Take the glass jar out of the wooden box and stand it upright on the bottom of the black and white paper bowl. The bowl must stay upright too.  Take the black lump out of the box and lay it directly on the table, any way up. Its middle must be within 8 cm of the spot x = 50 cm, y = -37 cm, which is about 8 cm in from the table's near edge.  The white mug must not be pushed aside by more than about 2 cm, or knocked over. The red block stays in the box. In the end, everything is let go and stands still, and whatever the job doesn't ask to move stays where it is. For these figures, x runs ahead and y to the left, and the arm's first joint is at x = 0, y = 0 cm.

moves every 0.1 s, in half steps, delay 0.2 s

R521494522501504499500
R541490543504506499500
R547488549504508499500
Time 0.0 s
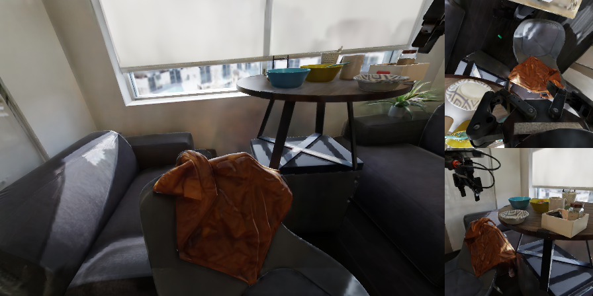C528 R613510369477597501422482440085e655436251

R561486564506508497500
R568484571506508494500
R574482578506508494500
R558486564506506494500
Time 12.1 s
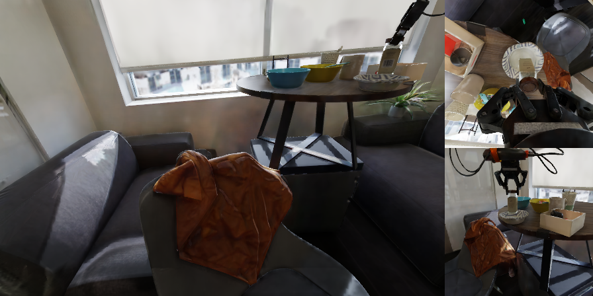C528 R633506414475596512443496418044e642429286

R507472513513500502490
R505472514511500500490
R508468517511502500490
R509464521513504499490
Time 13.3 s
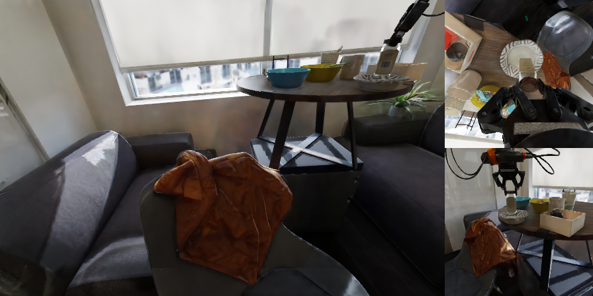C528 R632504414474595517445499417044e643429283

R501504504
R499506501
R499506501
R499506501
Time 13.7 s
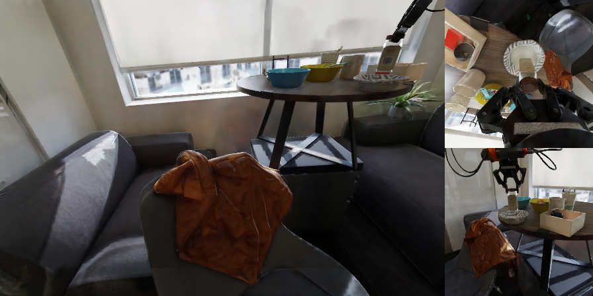C528 R633503414474595518444500417044e643429283

R499504501
hold
hold
hold
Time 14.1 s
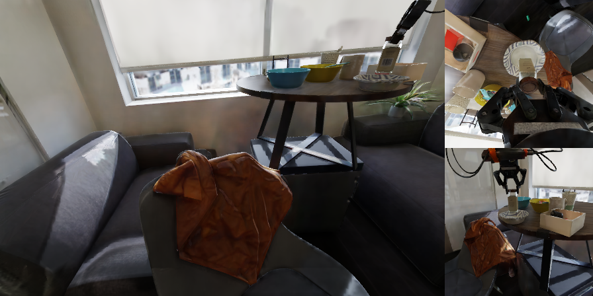C528 R633504415474595517444500417044e643429283

hold
hold
hold
hold
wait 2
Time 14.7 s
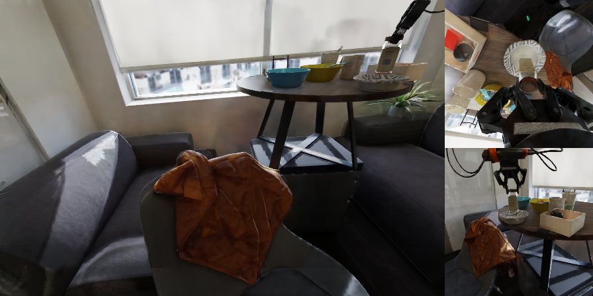C528 R633504415475595517444500417044e642429284

hold
R499518499
R499534501
R499546501
R499546501
R498542504
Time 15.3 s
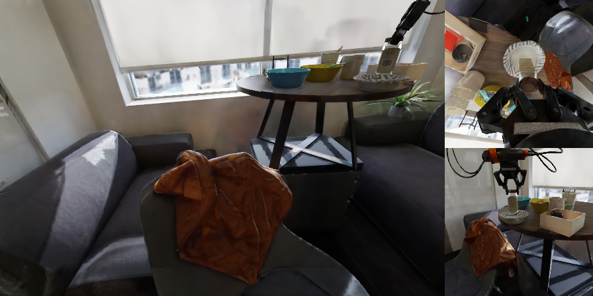C528 R633507414475596515444498417044e642429284

R498538504
R497532506507500502490
R497530506507500502490
R497528506506498503490
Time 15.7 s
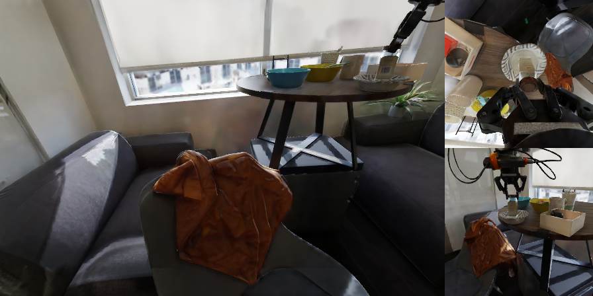C528 R634511414476596515443498418044e642429286

R496528504506498503490
R497528506507498504490
R497524506507498504490
R498518504507498504490
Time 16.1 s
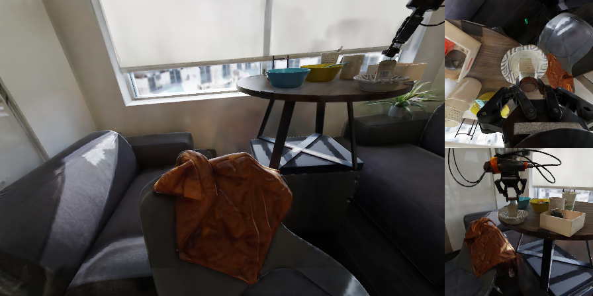C528 R633514414476596515443498418044e641429286

R498512504507498502490
R498508504507498502490
R498508504507498502490
R498508504506498503490
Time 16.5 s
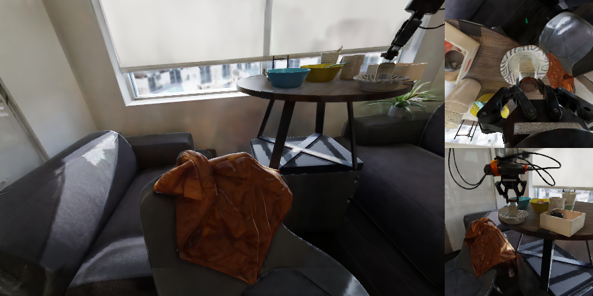C528 R633515414476596515443498418044e641429286

R499506501506498503490
R497504500
hold
hold
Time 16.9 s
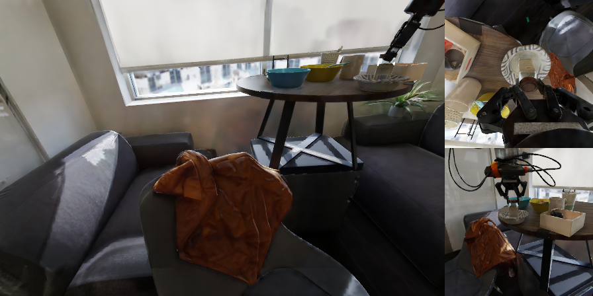C528 R633516415475595517443500418044e641429286

R499498496
R499498496
hold
hold
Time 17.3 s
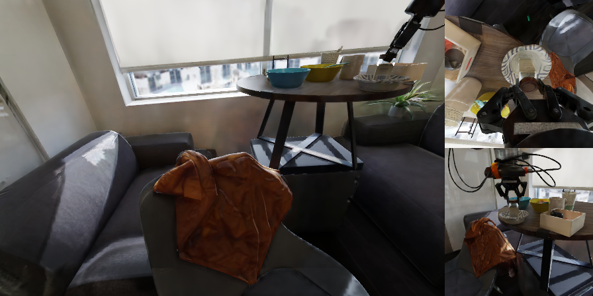C528 R633516415475595517443500418044e641429286

hold
hold
R499498501500500500540
R499498501500500500540
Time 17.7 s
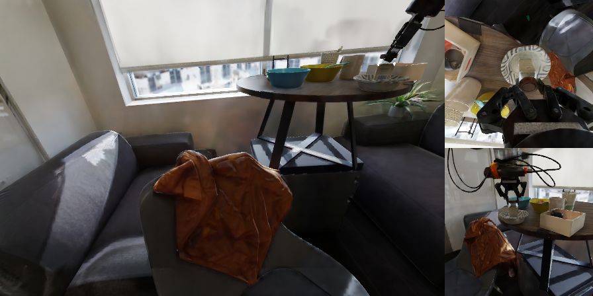C528 R633516415475595517443500418044e642429285

R500498500500500500540
R501498501500500500534
R501468501499496499525
R503436503497494497516
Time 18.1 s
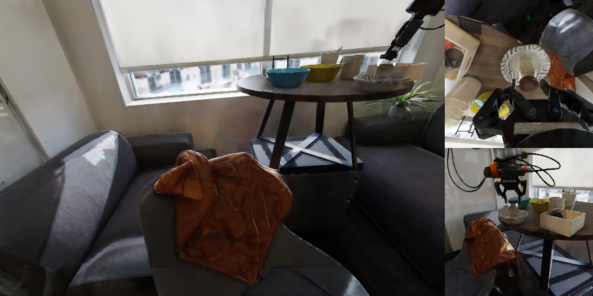C528 R633515415474595518444500417073e642429285

R514418512496482493507
R525412520496472487500
R544436535493462481500
R560466551492456477500
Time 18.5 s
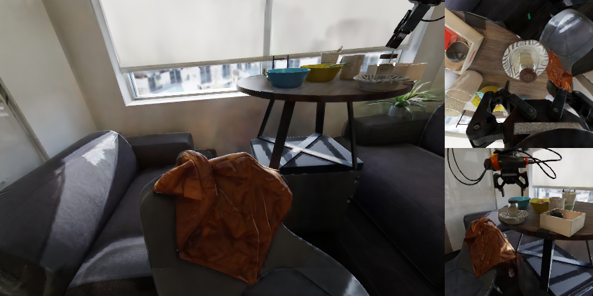C528 R633505416473595518449501414085e642430286

R572498570491454473500
R574518584489452471500
R553524571489464477500
R553526573491464479500
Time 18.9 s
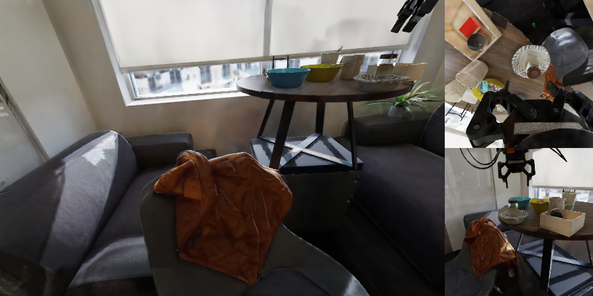C528 R642500423479597512472506404085e638431295

R559526574491462481500
R550520558492470486500
R556524562490468484500
R561528567490464484500
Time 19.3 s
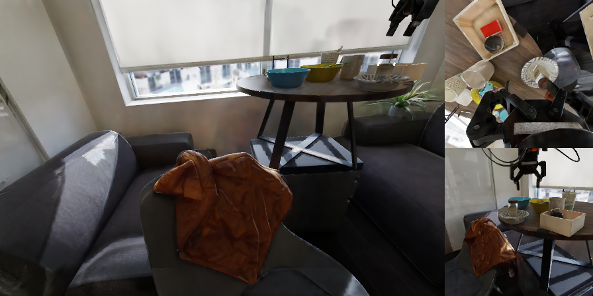C528 R649502431485599508490507401085e634435308

R548524556490470487500
R552532561490470487500
R551536562490470487500
R549536561490470487500
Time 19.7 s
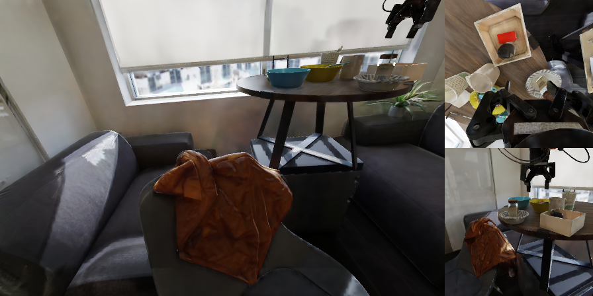C528 R656504437490599506504506400085e632440318

R537532548492480491500
R532532542492482494500
R526530536492484494500
R525528532493484496500
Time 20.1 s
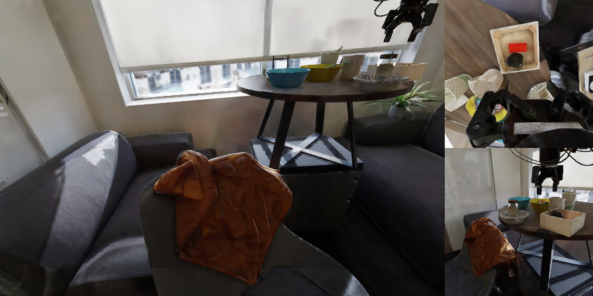C528 R662507444496600504516504401085e632446326

R522528529493486496500
R518528524493488498500
R516528520493490498500
R515528519492492500500
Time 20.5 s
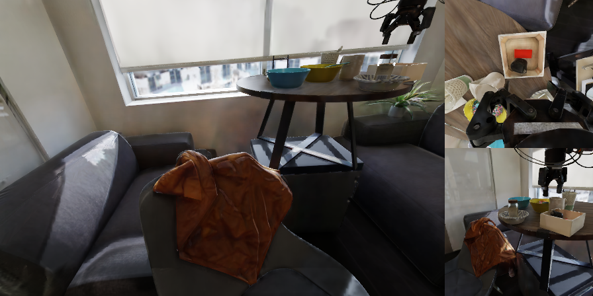C528 R665508448499600503525503403085e633450332

R515526519492492500500
R515526519492492500500
R511526514493494501500
R507524510494496503500
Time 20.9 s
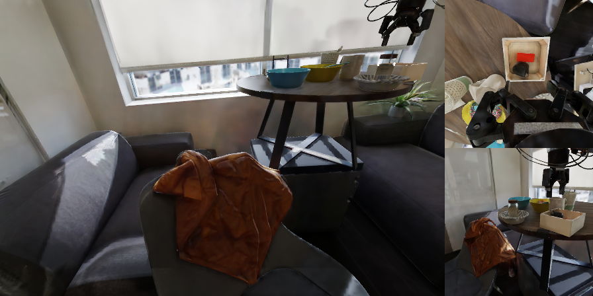C528 R667509450501600502528502404085e634452334

R504522504494498503500
R501520501494500503500
R501520501494500503500
R501520501494500503500
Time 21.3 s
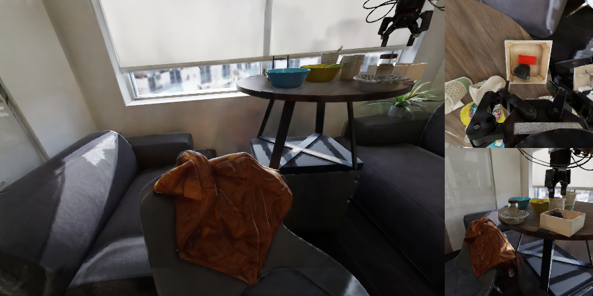C528 R668510451501600502530502405085e634454336

R503518500494500503500
R504514502
R501506501
hold
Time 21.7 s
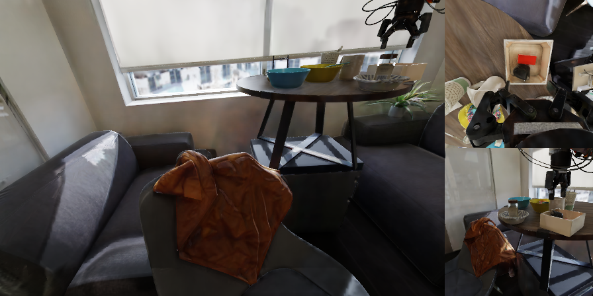C528 R668512451500600500530500404085e635456337

R497496500
R497496500
hold
hold
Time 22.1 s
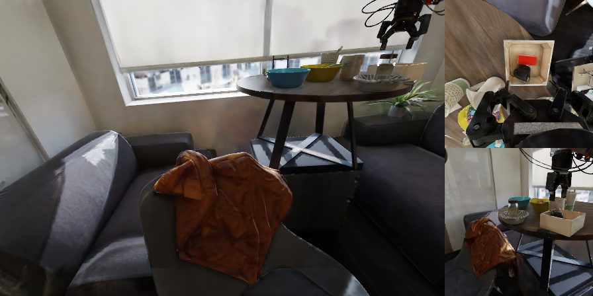C528 R668512452500600500530500405085e636456338

hold
hold
R499526501500500500481
R498550504499500501481
R500568506501500501484
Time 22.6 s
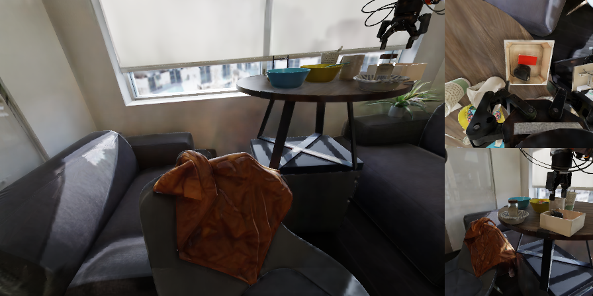C528 R668512452500600500530500405081e635457338

R503576509501500501494
R501572507
R500560503
R499546501
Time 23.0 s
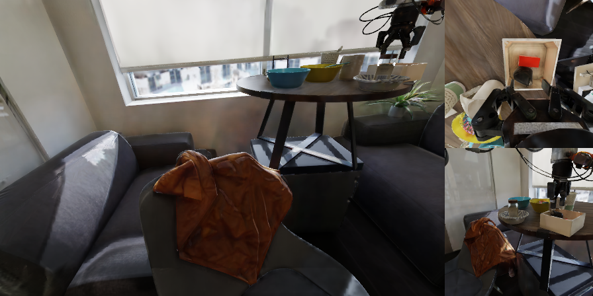C528 R668523452499600498530498404065e635458339

R499536501
R497530500
R496526501
R496524501
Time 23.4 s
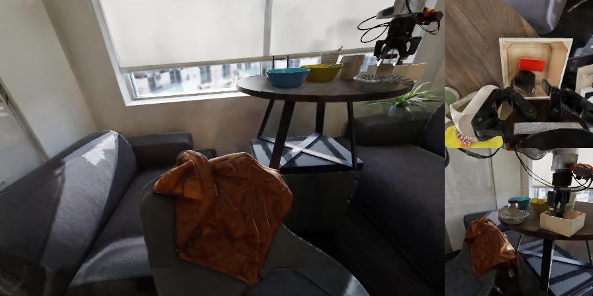C528 R669528452499600497529498404065e635458339

R496526498
R496524498
R496520498
R494516503
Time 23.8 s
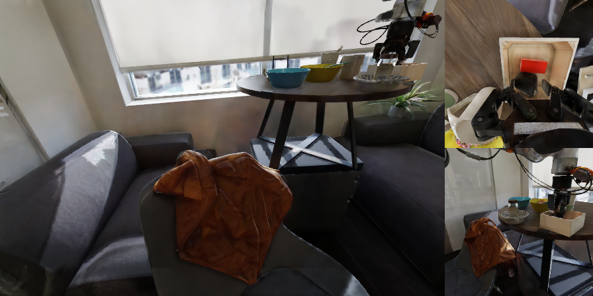C528 R668530453499600498529499404065e635458340

R496512501503500497490
R497510503503500497490
R497510503503500497460
R497510500503500497460
